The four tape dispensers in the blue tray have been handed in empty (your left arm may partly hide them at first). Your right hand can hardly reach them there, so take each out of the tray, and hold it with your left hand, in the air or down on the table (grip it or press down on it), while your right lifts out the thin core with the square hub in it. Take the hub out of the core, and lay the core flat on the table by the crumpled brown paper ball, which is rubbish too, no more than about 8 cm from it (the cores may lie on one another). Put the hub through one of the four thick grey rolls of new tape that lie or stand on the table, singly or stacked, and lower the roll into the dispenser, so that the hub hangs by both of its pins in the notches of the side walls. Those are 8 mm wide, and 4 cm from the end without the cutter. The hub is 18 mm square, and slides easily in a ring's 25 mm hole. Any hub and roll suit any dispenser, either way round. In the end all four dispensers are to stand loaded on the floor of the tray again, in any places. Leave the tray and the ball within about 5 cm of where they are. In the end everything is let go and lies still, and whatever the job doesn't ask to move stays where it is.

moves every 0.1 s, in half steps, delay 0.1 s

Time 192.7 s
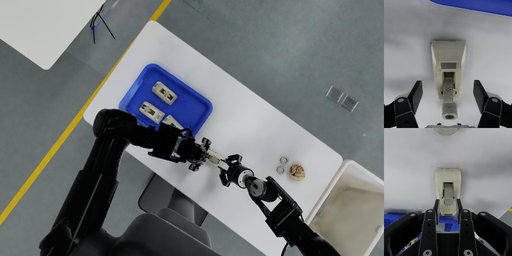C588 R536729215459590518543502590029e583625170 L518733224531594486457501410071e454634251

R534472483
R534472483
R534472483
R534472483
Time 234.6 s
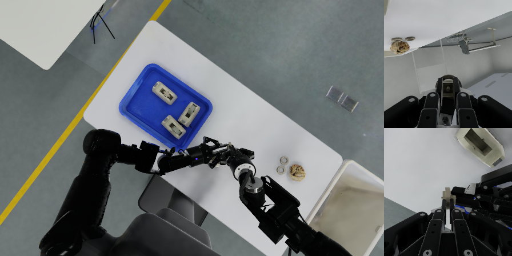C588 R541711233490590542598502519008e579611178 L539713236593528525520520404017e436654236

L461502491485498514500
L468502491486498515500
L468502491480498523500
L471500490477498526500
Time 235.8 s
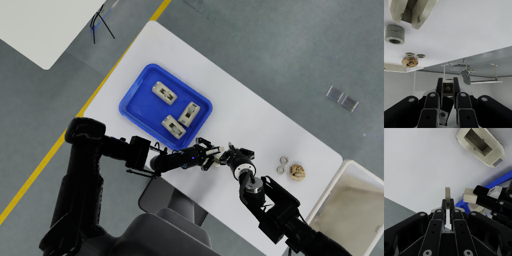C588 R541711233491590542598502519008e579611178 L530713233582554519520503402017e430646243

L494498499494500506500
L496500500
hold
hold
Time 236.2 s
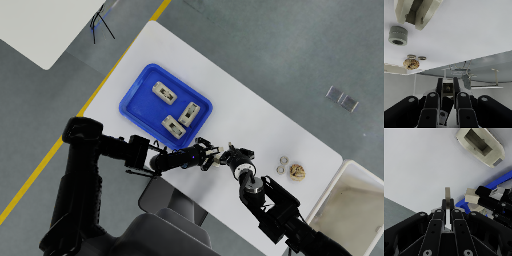C588 R541711233491590542598502519008e579611178 L529713233580557517520500402017e429645243

hold
hold
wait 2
R503500499e501500498
R509502501502498497500e506504494
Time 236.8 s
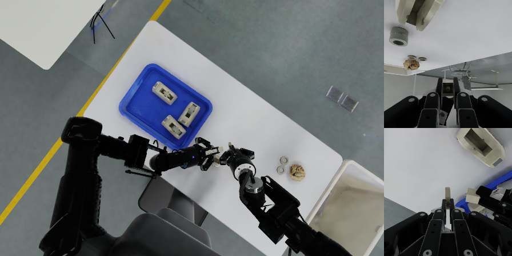C588 R541711233491590542598502519008e580611178 L529713233580558517520500402017e428645243

R522508502505496496500e512510488
R540512503508496491500e517518480
R557520501510494487500e524526472
R574526500513492482500e530534462
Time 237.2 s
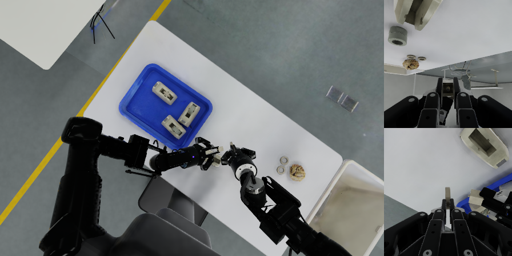C588 R543711233492590543598499520008e581612177 L529713233580557517521500402017e428645243

R593532497513490478500e533540452
R608538490515488471500e538546444
R622544482515486467500e539550435
R637548470514484462500e539552426
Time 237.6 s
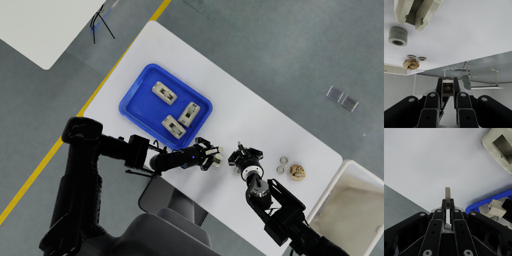C588 R553715233497588548597490524008e584616172 L529713233580557517520500402017e429645243

R648552458513482459500e539552419
R655554443511482453500e539552411
R660554430507480449500e536550405
R661554417504476446500e533546401
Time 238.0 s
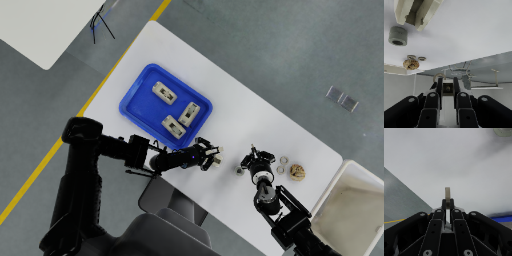C588 R569720230507585553592474529008e588622164 L529713233580557517520500402017e429645243

R658552403500474444500e531542397
R655550392497472442500e526536397
R647546382494472443500e522532397
R636542376492470444500e518526399
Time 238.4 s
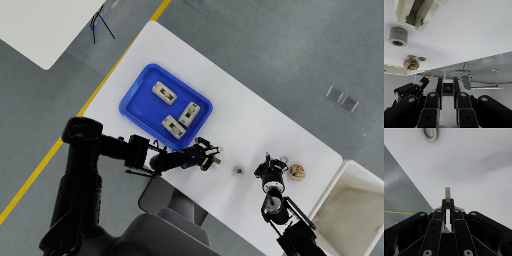C588 R589726220521580556579453538008e592627152 L529713233580557517520500402017e429645243

R624536374488470446500e514520401
R611532375486470450500e510516408
R597528381484470453500e508512416
R584524390485472459500e506508424
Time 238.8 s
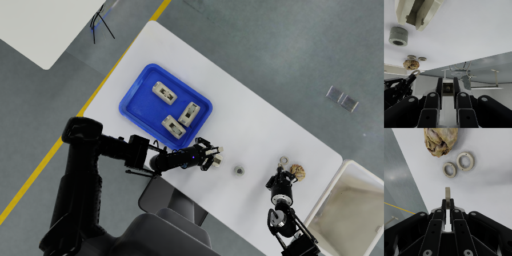C588 R602729208530577556565441547008e594629143 L529713233580557517520500402017e429645243

R570518402485476463500e504504435
R555514416487480471500e502502445
R542512434490484478500e501500459
R529508452493490484500e500500472
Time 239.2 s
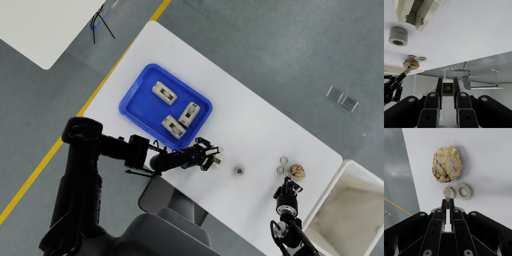C588 R611731197536575555550435557008e595630135 L529713233580557517520500402017e429645243

R519506467494494490500
R512504477497496493500
R507504484
R505502487
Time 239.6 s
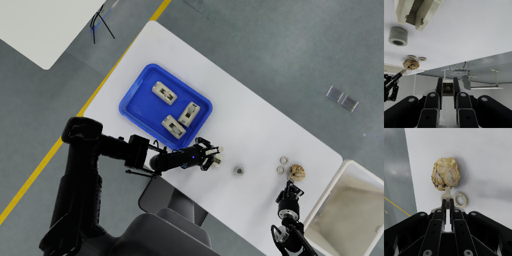C588 R612731195537575555547434559008e595630133 L529713233580557517520500402017e429645243

R503502490
R502502492
R503502495
hold
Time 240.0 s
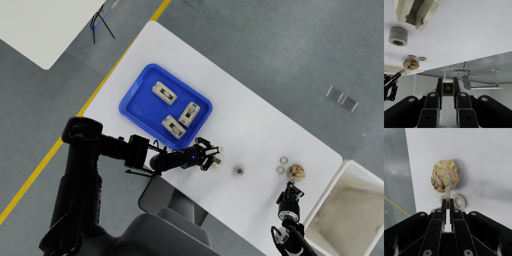C588 R613731194537575555545434560008e595630133 L529713233580557517520500402017e429645243

hold
hold
hold
R498500503
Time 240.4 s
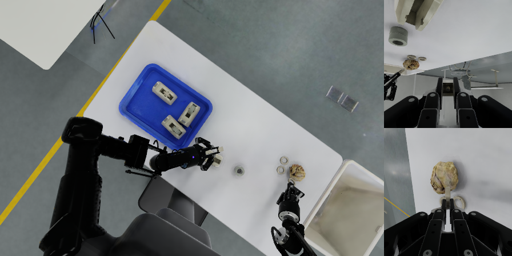C588 R613731193538575554545434560008e595630132 L529713233580557517520500402017e429645243

R498500503
R498500503
R498500503
R496500502
R496510502500500500490
R498520503
R499532502
R498540499
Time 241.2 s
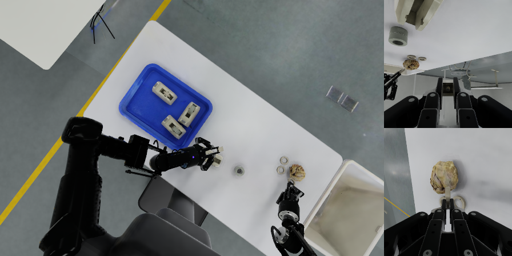C588 R613732193538575555545434560008e594631133 L529713233580557517520500402017e429645243

R498544499
R498546499
R498546499
R498546499
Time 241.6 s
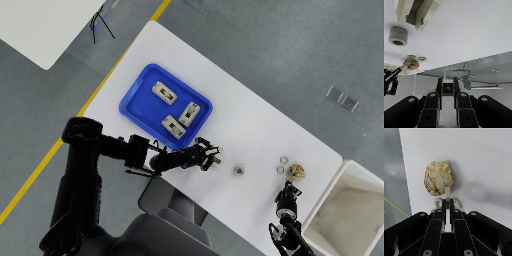C588 R613737193537575554545434560008e592634134 L529713233580557517520500402017e429645243

R498542499
R498538499e478534498
R500528500500500500516e482526494
R499520497500500500516
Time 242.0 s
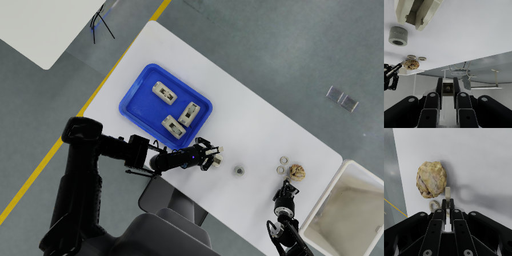C588 R613741194538575555545434560009e590638136 L529713233580557517520500402017e429645243

R499514497499500502512
R499508497
R499506497
R498504496
